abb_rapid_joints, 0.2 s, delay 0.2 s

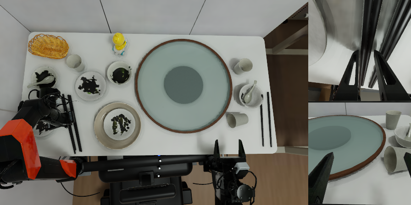R joints -1 0 -2 2 3 2, 115 -330 114, 100 0 0, 0 -100 -3, 90. L joints 6 104 -55 52 -2 -11, 194 351 16, -17 -5 -98, 32 -95 0, 20. Camera 150 7 853, 17 -5 -98, -1 -100 5
T_ROB_R: MoveAbsJ [-1.3,0.3,-2.0,2.2,2.6,2.0], vmax, fine, tool0;
T_ROB_R: g_MoveTo 89.6;
T_ROB_L: MoveAbsJ [5.8,104.0,-55.2,52.0,-1.9,-10.6], vmax, fine, tool0;
T_ROB_L: g_MoveTo 19.9;

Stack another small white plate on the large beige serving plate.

T_ROB_R: MoveAbsJ [-5.6,24.2,-12.9,5.8,6.4,-0.8], vmax, fine, tool0;
T_ROB_L: MoveAbsJ [2.0,98.6,-55.1,53.0,5.7,-4.0], vmax, fine, tool0;
T_ROB_L: g_MoveTo 23.6;
